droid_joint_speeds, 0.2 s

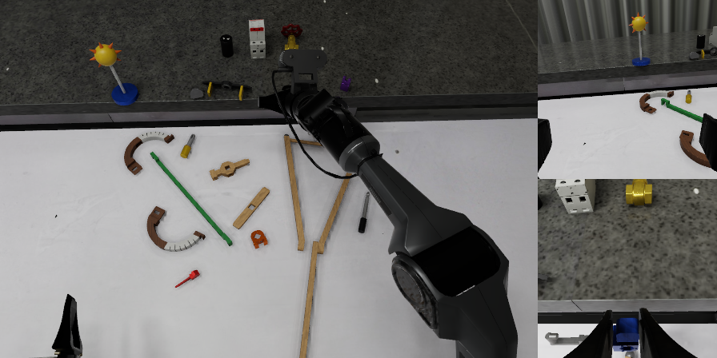R joints 27 131 -113 -28 34 46, 590 -96 144, 77 7 -64, 2 -100 -9, 14. L joints 1 1 3 -3 7 7, 188 300 189, 100 2 -7, 1 -100 -10, 100. Camera 91 -23 710, 48 -2 -88, -5 -100 0

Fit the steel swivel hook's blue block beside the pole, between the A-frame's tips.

[-0.03, -0.33, 0.48, 0.91, -0.37, -0.79, 1.00, 0.00, 0.00, 0.00, 0.00, 0.00, 0.00, 0.00]
